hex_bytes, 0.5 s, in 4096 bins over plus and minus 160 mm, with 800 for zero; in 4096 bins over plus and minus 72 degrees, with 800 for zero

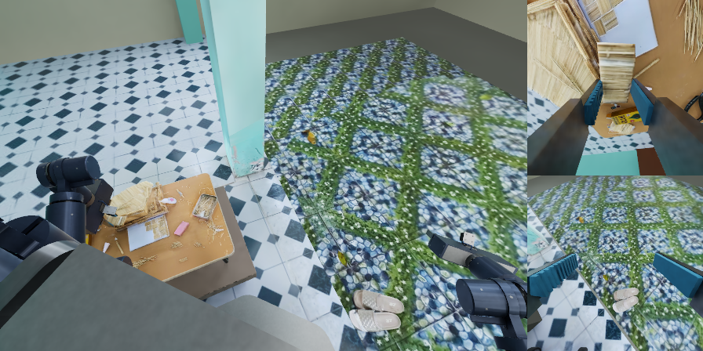R 586 692 289, 27 68 68, 92 1 -38, 92. L -542 749 380, -5 99 10, 0 10 -100, 33. Base. Head 22 52. Camera 860, 1 79 62, 100 -1 0

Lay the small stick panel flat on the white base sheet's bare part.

800800800800800800010A8180384D7B7871DB7AD6800800800800800
